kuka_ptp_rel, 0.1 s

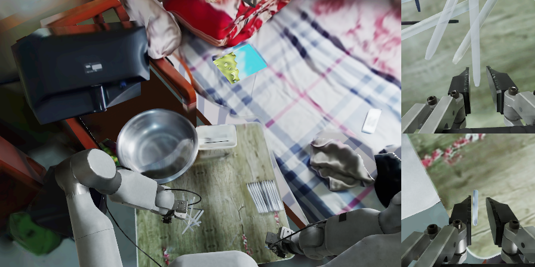R joints 64 34 -166 131 58 -8 9, 173 -270 84, 8 21 -97, 93 -36 -1, 19. L joints -36 -75 126 -104 -66 24 6, 324 132 12, -1 0 -100, -98 22 0, 18. Camera 75 16 1336, 44 -3 -90, -6 -100 0

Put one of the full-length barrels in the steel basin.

R: GRIP(19.4)
L: PTP_REL {A1 0.21, A2 -0.16, A3 0.02, A4 0.13, A5 0.12, A6 -0.03, A7 0.06}
L: GRIP(0.0)
